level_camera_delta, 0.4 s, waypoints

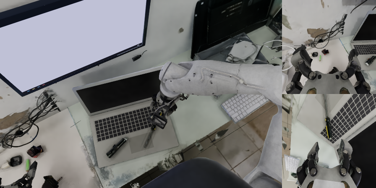R 88 800 311, -13 98 -13, -87 -5 50, 67. L -420 686 69, -24 24 94, 97 -1 25, 120. Camera 914, 0 90 44, 100 0 0

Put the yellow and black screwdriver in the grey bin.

R494517493501487493493
